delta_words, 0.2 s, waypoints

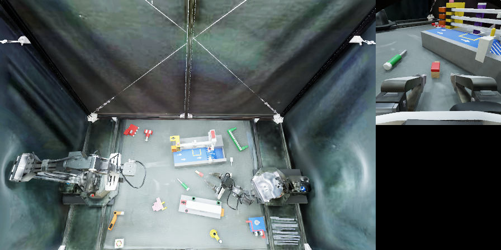R 150 1194 252, -82 25 51, 53 2 85, 37. L -256 967 206, 30 96 -1, 0 1 100, 20. Camera 1219, 3 90 43, 100 -3 0

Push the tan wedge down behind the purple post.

R left 15 down 5 away 6 cw 3 close 2 L left 1 near 1 tipaway 0 close 1
